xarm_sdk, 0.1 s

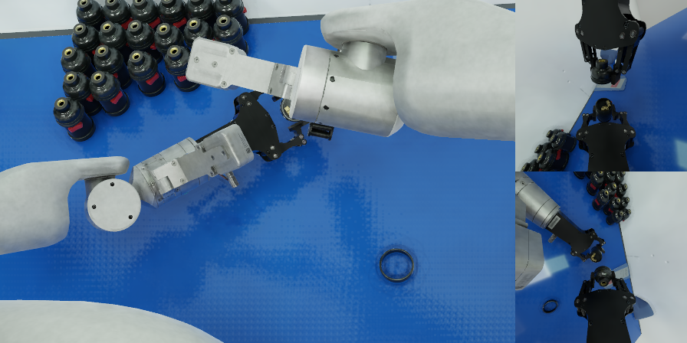R 446 -89 143, 50 22 -84, 86 -20 46, 39. L 479 -42 65, 62 -76 -20, -72 -45 -53, 35. Camera 5 -202 861, 42 22 -88, 10 -98 -19
right.set_servo_cartesian([445.9, -88.7, 142.5, 151.4, -16.9, 85.7])
right.set_gripper_position(468)
left.set_servo_cartesian([478.6, -41.6, 65.2, -110.5, -55.6, -123.2])
left.set_gripper_position(423)

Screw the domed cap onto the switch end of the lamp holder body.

right.set_servo_cartesian([443.4, -87.4, 138.3, 151.0, -17.1, 86.2])
right.set_gripper_position(0)
left.set_servo_cartesian([481.6, -50.9, 72.2, -108.5, -55.4, -123.9])
left.set_gripper_position(0)
